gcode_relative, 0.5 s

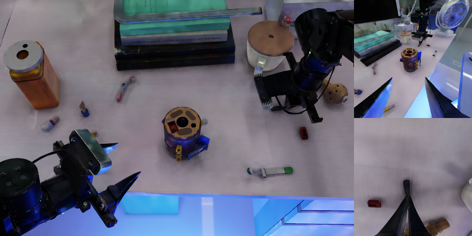R 402 -245 13, -1 7 -100, 99 17 0, 3. L 223 100 127, 59 -73 -34, -78 -63 0, 60. Camera 6 3 682, 48 1 -88, 0 -100 -1

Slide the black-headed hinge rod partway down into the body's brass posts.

T1 G91 G1 X-21.9 Y14.6 Z54.3 A5.6 B-3.0 C-6.1 S0.0
T2 G91 G1 X4.7 Y-65.0 Z63.5 A-15.7 B0.1 C-5.1 S44.8
